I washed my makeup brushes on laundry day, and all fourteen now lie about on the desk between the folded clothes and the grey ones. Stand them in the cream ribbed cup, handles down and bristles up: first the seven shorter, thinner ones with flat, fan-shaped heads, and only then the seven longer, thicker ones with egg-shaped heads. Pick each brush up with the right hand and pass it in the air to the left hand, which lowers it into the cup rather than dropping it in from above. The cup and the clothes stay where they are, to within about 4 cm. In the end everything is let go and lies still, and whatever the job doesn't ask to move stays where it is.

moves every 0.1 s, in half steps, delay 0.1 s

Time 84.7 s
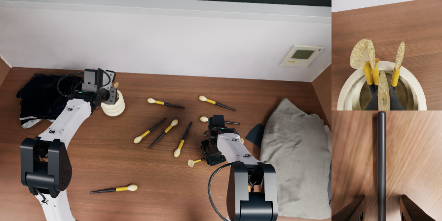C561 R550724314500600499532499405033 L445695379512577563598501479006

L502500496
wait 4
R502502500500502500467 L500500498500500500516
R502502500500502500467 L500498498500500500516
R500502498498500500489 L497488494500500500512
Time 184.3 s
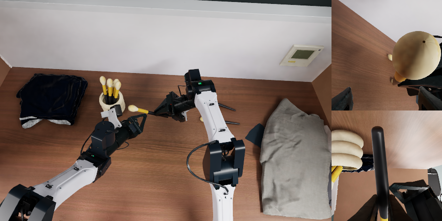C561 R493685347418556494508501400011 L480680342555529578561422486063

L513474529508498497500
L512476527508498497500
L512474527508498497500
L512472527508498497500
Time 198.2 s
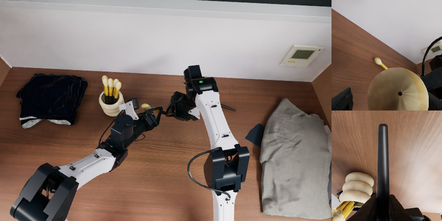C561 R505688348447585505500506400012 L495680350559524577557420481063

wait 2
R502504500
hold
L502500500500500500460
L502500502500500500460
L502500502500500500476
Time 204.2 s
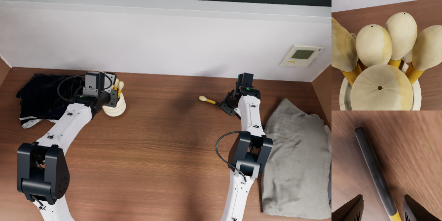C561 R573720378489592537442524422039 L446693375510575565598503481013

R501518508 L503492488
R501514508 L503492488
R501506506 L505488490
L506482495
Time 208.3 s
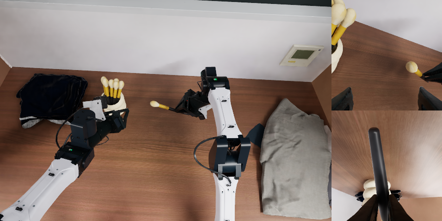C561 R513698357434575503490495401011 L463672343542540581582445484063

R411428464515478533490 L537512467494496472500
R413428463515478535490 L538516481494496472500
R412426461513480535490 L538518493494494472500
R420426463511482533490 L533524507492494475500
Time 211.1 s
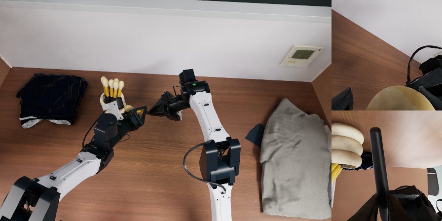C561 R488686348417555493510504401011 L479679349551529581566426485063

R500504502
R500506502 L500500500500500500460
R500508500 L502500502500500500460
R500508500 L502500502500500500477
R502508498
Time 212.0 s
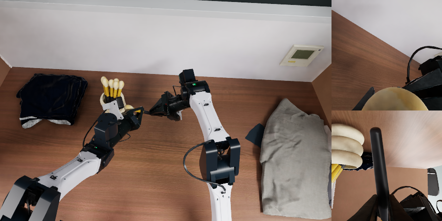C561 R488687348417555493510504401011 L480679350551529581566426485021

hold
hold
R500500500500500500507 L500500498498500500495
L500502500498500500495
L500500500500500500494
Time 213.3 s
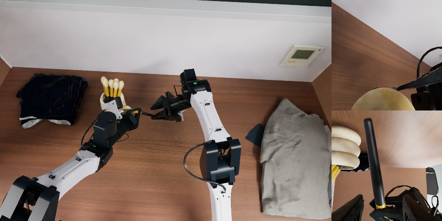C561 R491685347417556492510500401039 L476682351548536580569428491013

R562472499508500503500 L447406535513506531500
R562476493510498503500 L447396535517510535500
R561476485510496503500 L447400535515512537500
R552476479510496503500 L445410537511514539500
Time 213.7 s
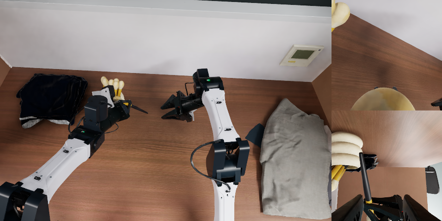C561 R501683346418556492509498400039 L467675356541548578580440495013

R542474478512496503500 L445416539512514541500
R524474480510496503500 L444430545508516543500
R511466485512498503500 L444456549502516544500
R505464490512498503500 L438470554500518546500
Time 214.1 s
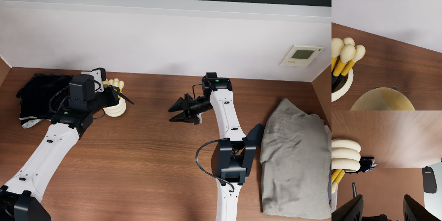C561 R507685344418556491510498401039 L457663362534556576590457492013

R503464490510500503500 L436474554498518546500
R503466492510500503500 L462478543500518546500
R503466492508500503500 L489480535500518542500
R502468496508500503500 L487500533496518543500
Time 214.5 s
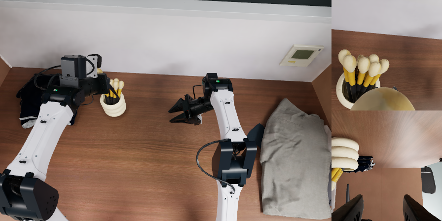C561 R507683343417556491510500401039 L449659370526567570596475488013

R502480500 L471516541494518545500
R502494500 L471546535495516539500
L474568524497514530500
L483580510500510520500
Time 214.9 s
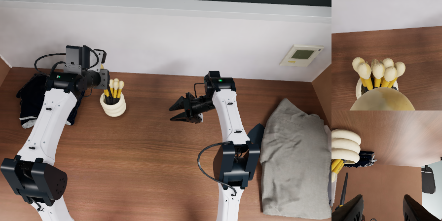C561 R508680343417555493510503401039 L446663375517573566598493482013

L486594497497508512500
L487602485493504509500
L488580483496504504500
L489554485
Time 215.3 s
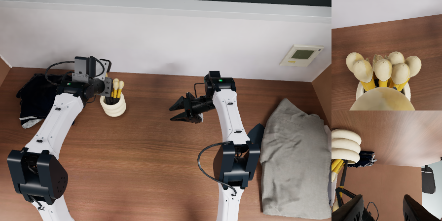C561 R508680343417555493510504401039 L445678377515575564598498479013

L489538485
L491526487
L491522487
L493516487
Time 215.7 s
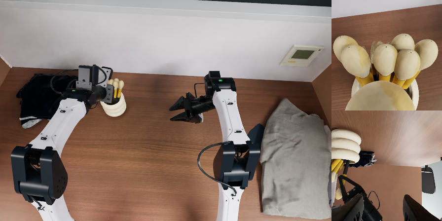C561 R508680343417555493510504401039 L444687376514576564598499479013

L493510489
L493502489
L493502489
L493504491
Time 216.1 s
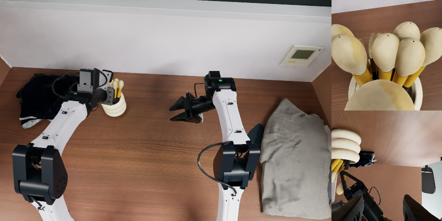C561 R508680343417555493510504401039 L444690375514576564598499479013

L493506489
L493508489
L493504489
L493498491
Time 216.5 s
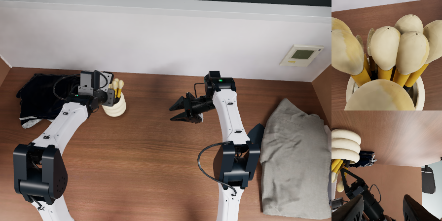C561 R508680343417555493510504401039 L444692375514576564598499479013

L493494491
L493494491
L493494491
L493494491
L495490492
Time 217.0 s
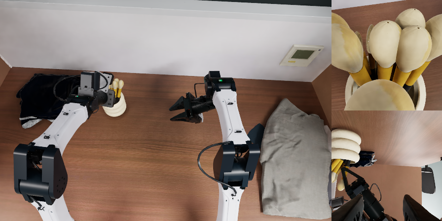C561 R508680343417555493510504401039 L444693374514576563598499479013

L496484496
L498484500
L500488500
hold
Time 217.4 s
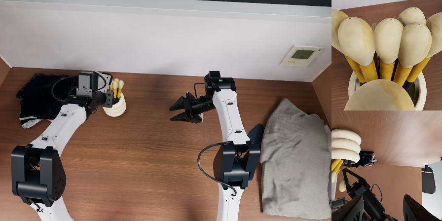C561 R508680343417555493510504401039 L443692374515575564598500478013

hold
hold
hold
L502500500500500500514
L502500500500500500514
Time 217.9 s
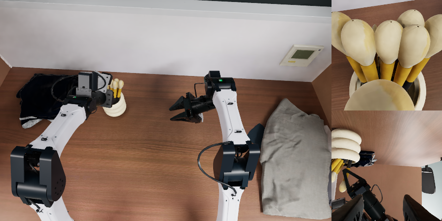C561 R508680343417555493510504401039 L443691374515575564598500478015

L500490496500500500509
L499482490
L496462478
L493450466
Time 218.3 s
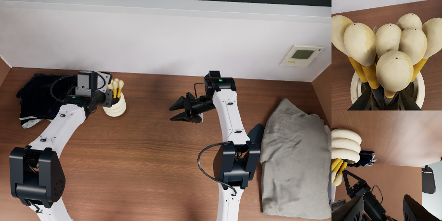C561 R508680343417555493510504401039 L443689373515575565598500478026

L493440460506500499500
L490436457512500497500
L490440453514500497510
L490442453516500497509
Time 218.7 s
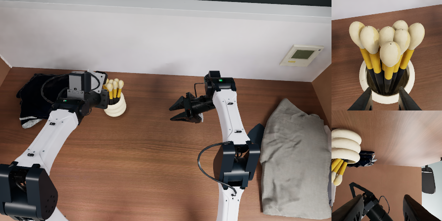C561 R508680343417555493510504401039 L442678366515571568598500478028

L492450455514500497509
L494456456512502497505
L496478474506502497500
L499496490
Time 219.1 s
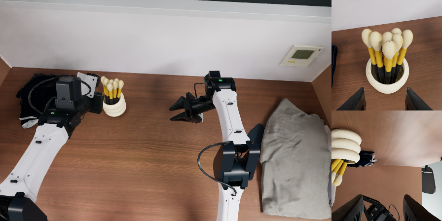C561 R508680343417555493510504401039 L440668359516564575598501479039

L502512500
L502518500
L502516502
L502514502
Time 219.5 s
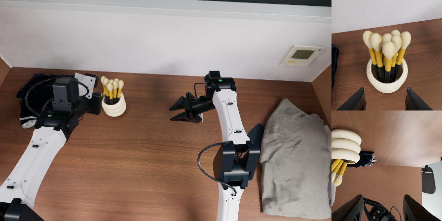C561 R508680343417555493510504401039 L440666358517563576598501478039

L500514502
L500512502
L500512502
L500512502
L500512502
L500510502
L500508502
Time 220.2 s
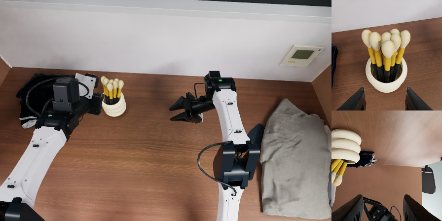C561 R508680343417555493510504401039 L440667358517564575598500478039

L500504502
hold
hold
hold
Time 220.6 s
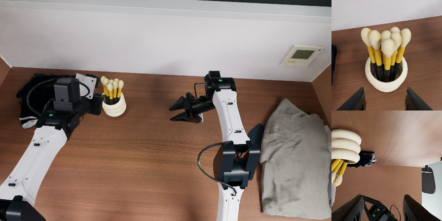C561 R508680343417555493510504401039 L440668358517564575598500478039

hold
hold
hold
hold
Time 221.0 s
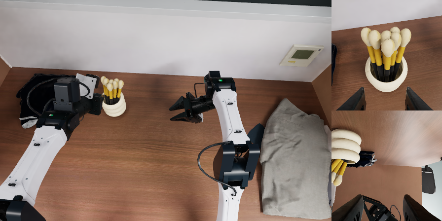C561 R508680343417555493510504401039 L440668358517564575598500478039

hold
hold
hold
hold
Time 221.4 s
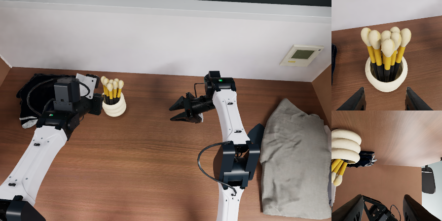C561 R508680343417555493510504401039 L440668358517564575598500478039

hold
hold
hold
hold
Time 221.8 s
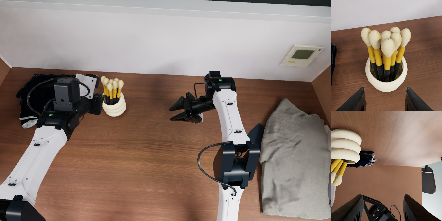C561 R508680343417555493510504401039 L440668358517564575598500478039

done
